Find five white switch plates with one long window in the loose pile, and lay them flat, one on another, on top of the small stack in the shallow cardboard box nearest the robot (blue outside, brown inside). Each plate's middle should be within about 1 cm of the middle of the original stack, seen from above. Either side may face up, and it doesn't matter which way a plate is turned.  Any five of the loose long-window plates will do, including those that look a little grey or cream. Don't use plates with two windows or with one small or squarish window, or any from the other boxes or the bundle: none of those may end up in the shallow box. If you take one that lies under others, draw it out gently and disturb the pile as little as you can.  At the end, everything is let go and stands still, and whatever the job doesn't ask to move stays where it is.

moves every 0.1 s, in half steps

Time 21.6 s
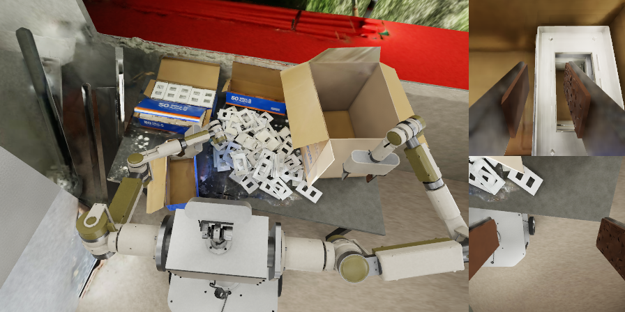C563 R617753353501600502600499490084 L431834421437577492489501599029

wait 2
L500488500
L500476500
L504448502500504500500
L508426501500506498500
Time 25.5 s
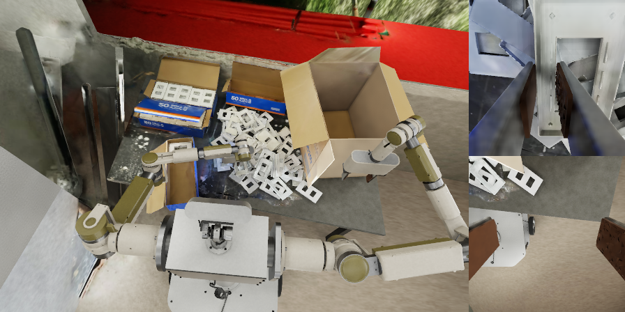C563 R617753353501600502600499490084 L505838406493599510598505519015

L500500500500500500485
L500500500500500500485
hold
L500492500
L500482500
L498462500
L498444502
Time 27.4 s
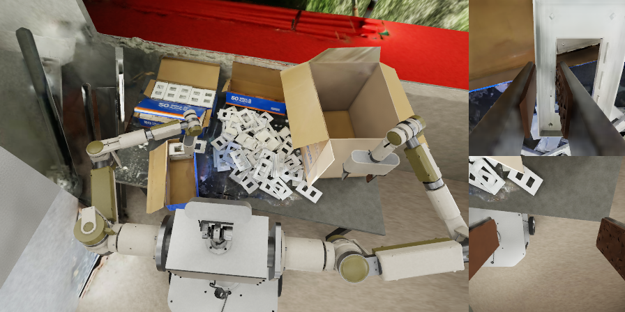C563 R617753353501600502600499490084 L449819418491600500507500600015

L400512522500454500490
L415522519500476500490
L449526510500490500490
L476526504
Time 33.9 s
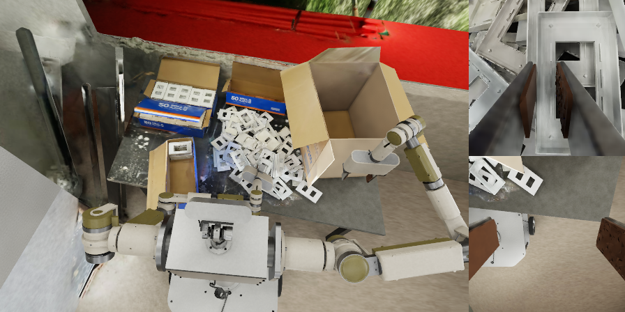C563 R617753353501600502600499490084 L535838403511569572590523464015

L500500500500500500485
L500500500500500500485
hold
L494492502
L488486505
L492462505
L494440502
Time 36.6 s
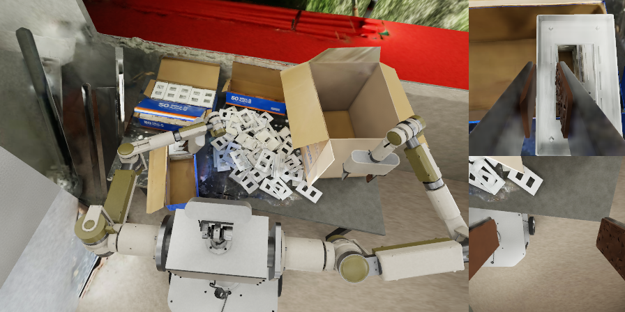C563 R617753353501600502600499490084 L440820420449586495492501600015

L443526511500488500490
L474526504
L492518501
L498508500
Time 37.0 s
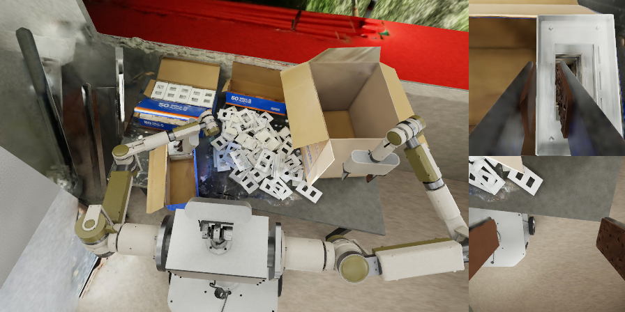C563 R617753353501600502600499490084 L434824421449586493488501599015

hold
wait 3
L498510498
L496518500
L498522500
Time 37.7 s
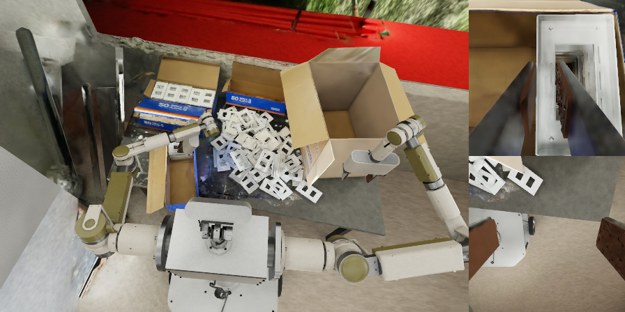C563 R617753353501600502600499490084 L434826421449586493488501599015

L500522498
L500518498
L500514500
L500506500500502500514
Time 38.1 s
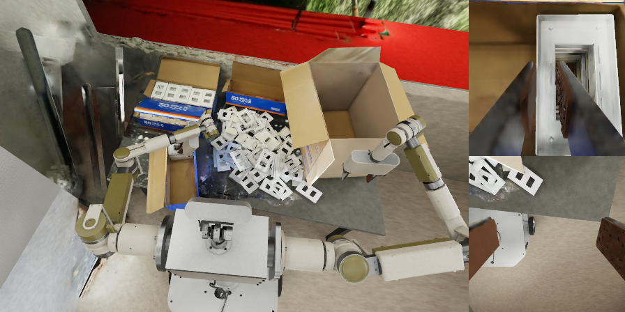C563 R617753353501600502600499490084 L433830421449586493488501599018

L500502500500502500514
L500500500500500500508
hold
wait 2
L500488500
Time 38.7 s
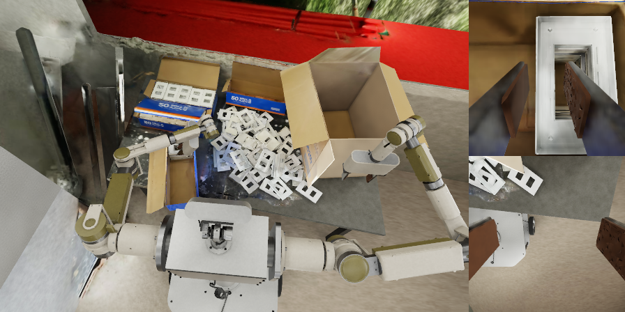C563 R617753353501600502600499490084 L433830421449586493489501599029

L500474500
L514452495502504500500
L529436492502508500500
L570450476500526502505
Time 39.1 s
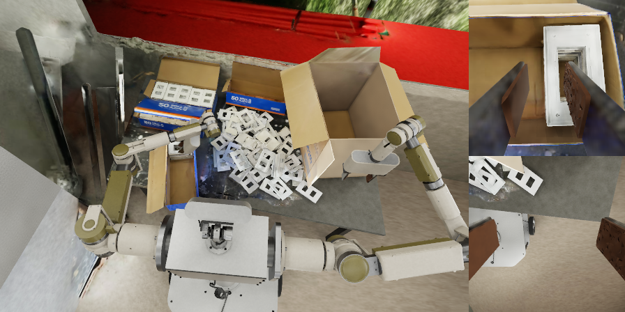C563 R617753353501600502600499490084 L438820419448586497494501600031

L601470463500544504505
L621488456502560504507
L623498456502570506505
L623502454502574506506
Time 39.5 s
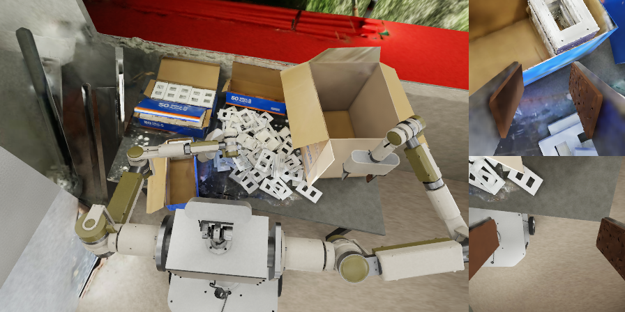C563 R617753353501600502600499490084 L462817411449583522539500592040

L622502452504572504505
L623502454504572504507
L624502452504572504505
L624502452506572501507
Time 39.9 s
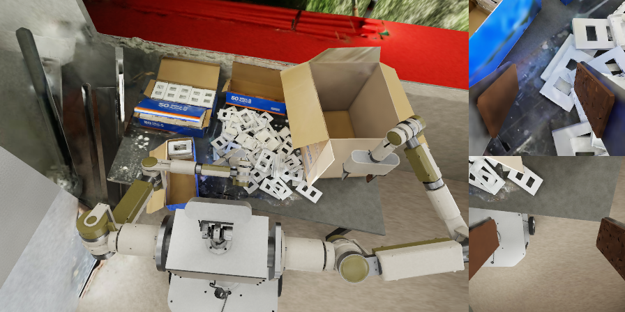C563 R617753353501600502600499490084 L487817403465580548581500559050

L622502450506572501505
L620502450504572500507
L622502450504572500505
L620502452506570500507
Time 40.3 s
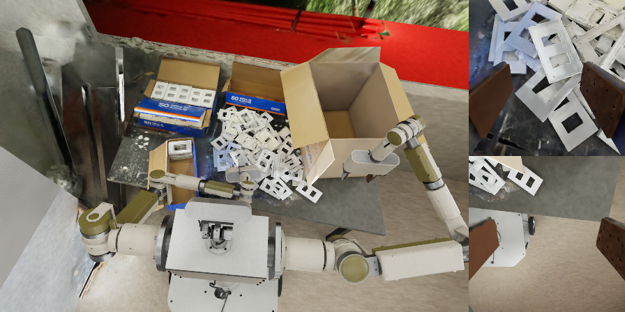C563 R617753353501600502600499490084 L514818394496578562600500507060

L620502450506570498505
L618502450506570498506
L618502450506570498505
L618500452504570496507
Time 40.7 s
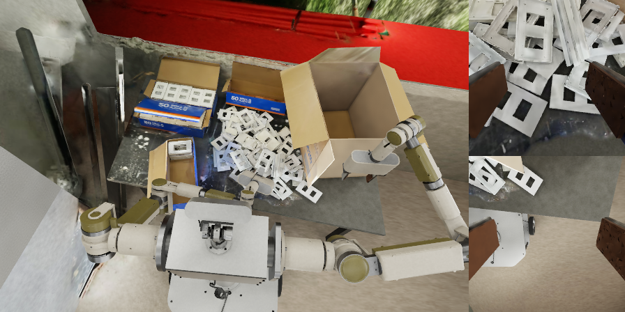C563 R617753353501600502600499490084 L541818383531575558589498454069

L614500452504570496506
L611514455504562496507
L609530459502552496505
L578554469500532498506
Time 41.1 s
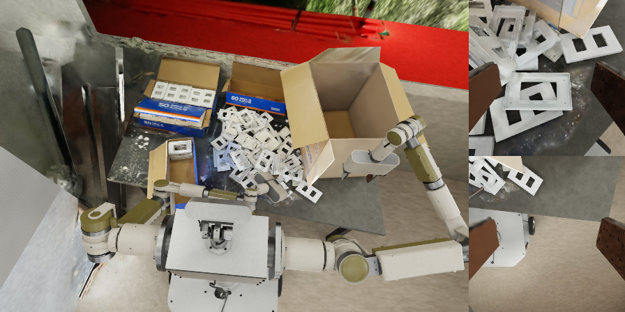C563 R617753353501600502600499490084 L564822374556573540560497420079

L547572482500514500505
L521560488
L505542494
L502522498
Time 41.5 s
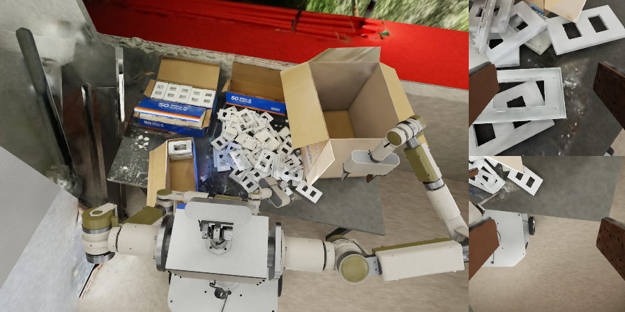C563 R617753353501600502600499490084 L568833372557573537557497418082

L502508496
hold
hold
hold
hold
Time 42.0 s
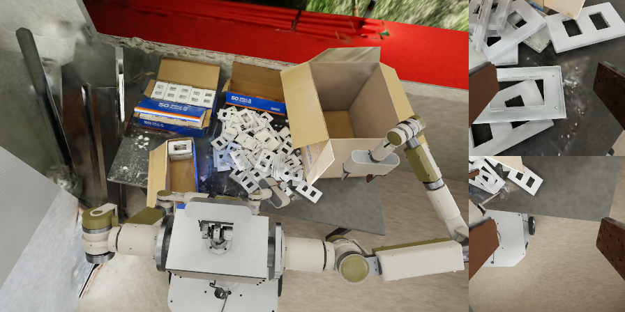C563 R617753353501600502600499490084 L569834371557573537557497418082

L504510500502502500460
L508518497502502500460
L507526493502500498477
L509530493502500498493
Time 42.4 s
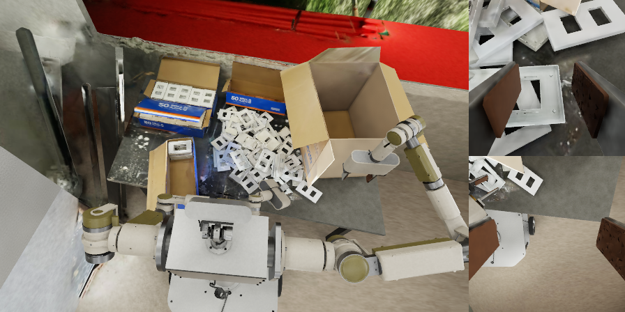C563 R617753353501600502600499490084 L570838371558572538557498418043

L505534494
L504530496
L502526498
L500522500
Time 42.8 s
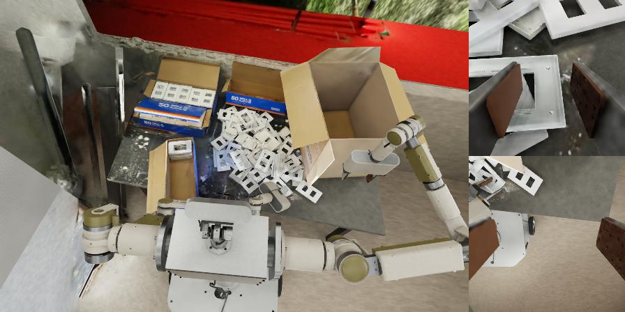C563 R617753353501600502600499490084 L571844370558572538557498418041

L500512500500500500460
L500504500500500500460
L500500500500500500476
L500500500500500500476
L500500500500500500476
hold
L496500498494504504490
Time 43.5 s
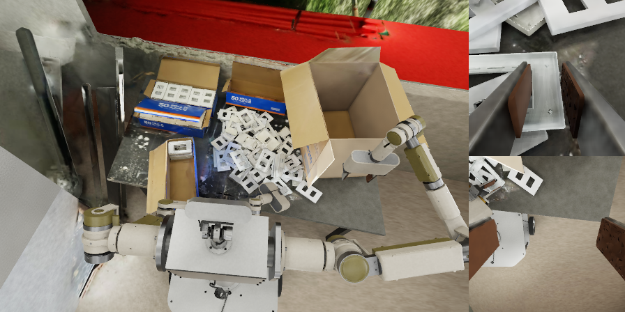C563 R617753353501600502600499490084 L571845370558572537555498417024

L492498497489508507490
L492494499487508507490
L492492501487508507490
L492494499489506507490
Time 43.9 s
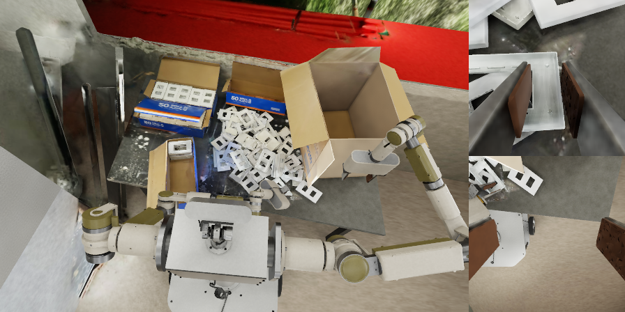C563 R617753353501600502600499490084 L570844368557578526550492414024

L494494497488506505490
L499494490494502502490
L501496488
L504498482
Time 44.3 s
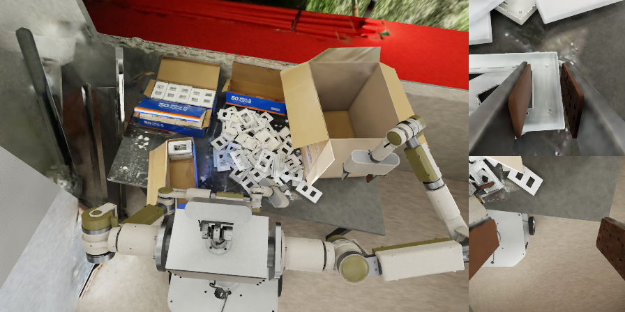C563 R617753353501600502600499490084 L569843368555580523550491414024

L504498482
L505498484
L503498486
L501500492
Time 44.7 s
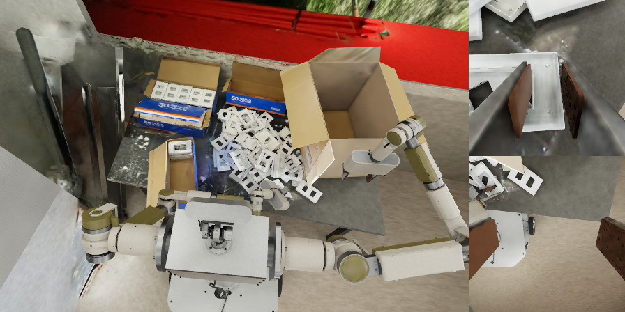C563 R617753353501600502600499490084 L569843365555580523550491414024

hold
hold
hold
L500488496
L500478494
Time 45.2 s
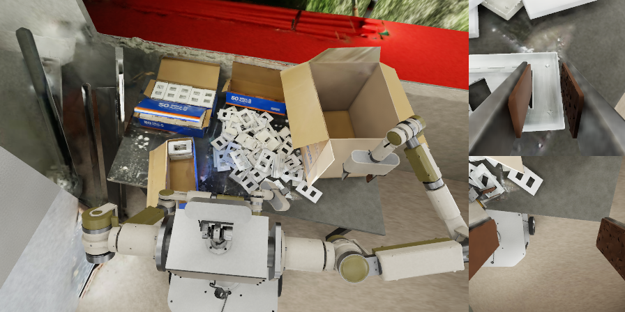C563 R617753353501600502600499490084 L569842363555581522550490414024

L500452496
L500430500
L496410504
L489398511
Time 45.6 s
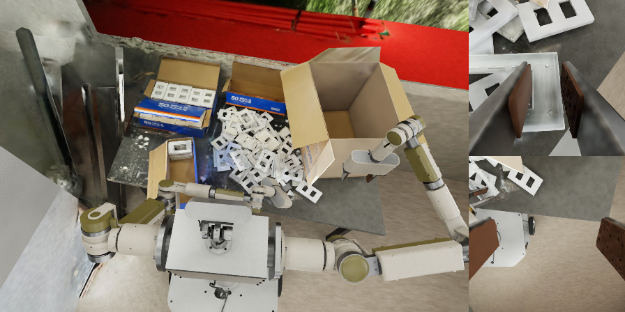C563 R617753353501600502600499490084 L569826362555581522550489414024

L454420532502492500490
L420446551504484500490
L393476563504476498490
L381494568506470498490
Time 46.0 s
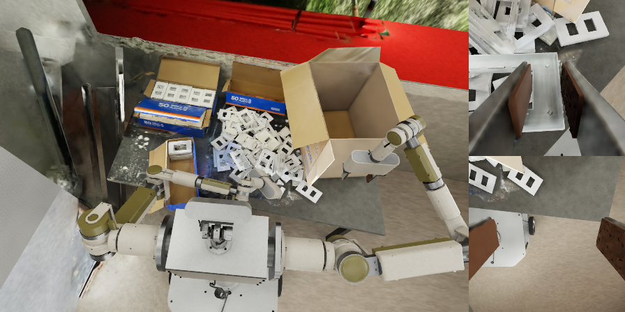C563 R617753353501600502600499490084 L552816372552579531561491421024

L375502571506466500490
L377502568504466500490
L377502570504466500490
L377500570506464500490
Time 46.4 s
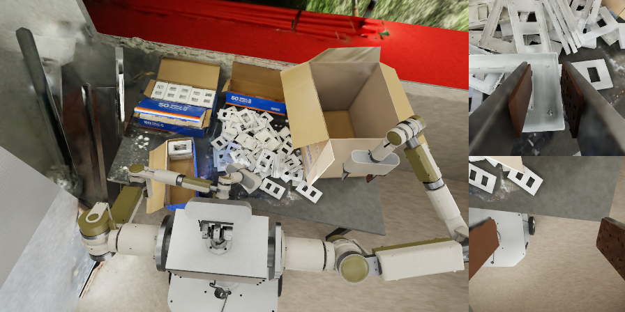C563 R617753353501600502600499490084 L526816387543578547579493439024

L375500569506464500490
L375502567504466500490
L375502569504466502490
L375500569506466501490
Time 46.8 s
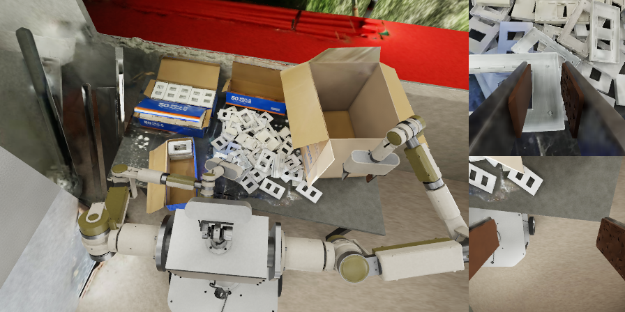C563 R617753353501600502600499490084 L500816401529576558592494462024

L377500568506466501490
L375502569504464502490
L375500569504464502490
L375498569506466503490
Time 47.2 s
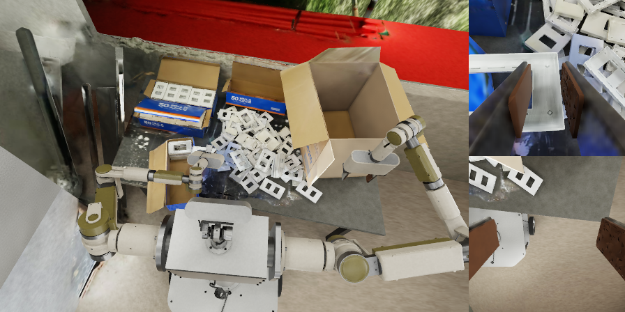C563 R617753353501600502600499490084 L474817415512574566599496487024

L375500567504468504490
L375502567504470502490
L391510559504480502490
L406520550502490502490
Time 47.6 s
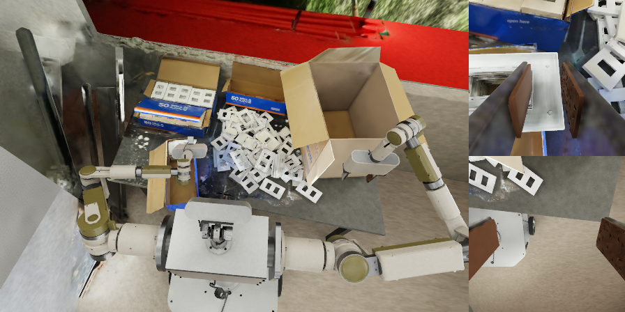C563 R617753353501600502600499490084 L451818427499572569600497504024

L440526531
L469528515
L490520503
L496508500
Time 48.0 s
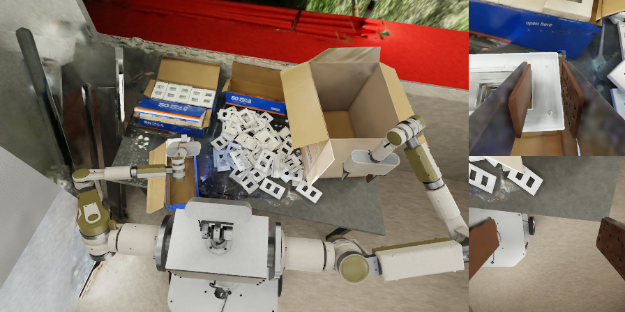C563 R617753353501600502600499490084 L445822431498572570600497506024

hold
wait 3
L498510502
L496518500
L496522498500498502490
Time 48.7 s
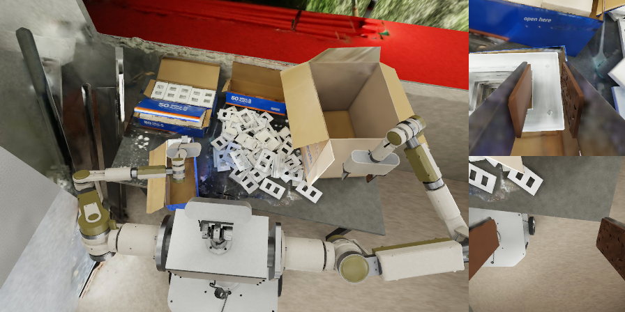C563 R617753353501600502600499490084 L444824431498571570600497506024

L498522500
L500518500
L500514500
L498508500500500500514
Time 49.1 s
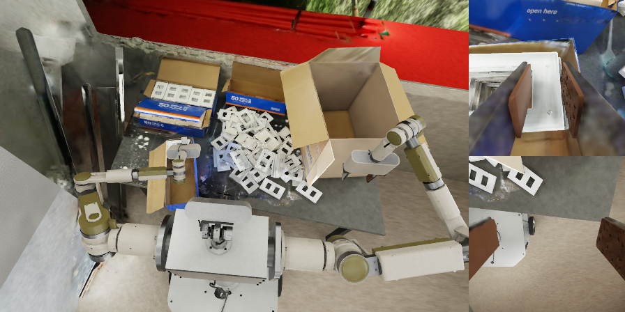C563 R617753353501600502600499490084 L443827431497571570600498506026

L496502498500500500507
hold
hold
hold
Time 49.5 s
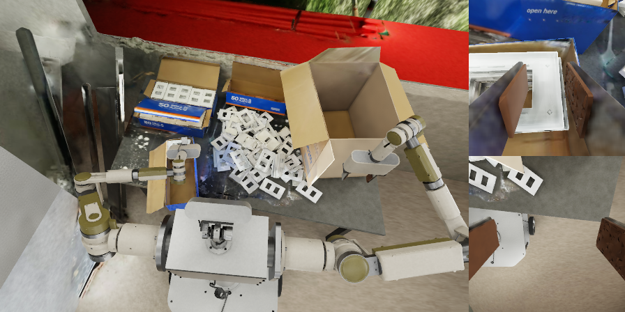C563 R617753353501600502600499490084 L443827431497571570600498506031

hold
L500488500
L500476500
L502444500492500499500
L500420500486500497500
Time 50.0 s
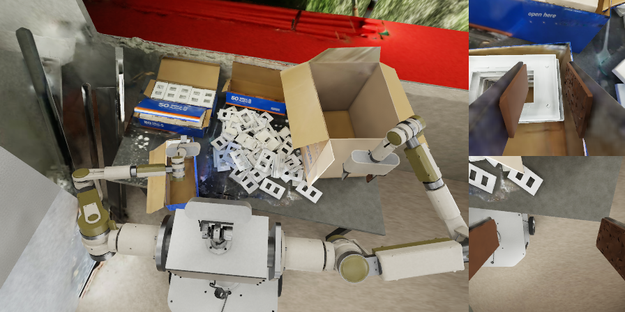C563 R617753353501600502600499490084 L444821430497575566600498507031

L502406504474500496526
L500408502462500497526
L502426506476500498535
L500450506490500497526
